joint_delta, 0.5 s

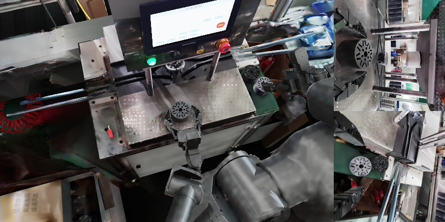R joints 13 -62 18 -138 -84 33 -53, 350 -220 459, 60 9 -79, 13 -99 -1, 105. L joints 20 45 -37 -104 22 -27 31, 378 185 454, 97 -21 -13, -21 -98 0, 89. Camera 28 394 1423, 35 -15 -93, -40 -92 0

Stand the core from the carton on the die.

L500497497500503505502499
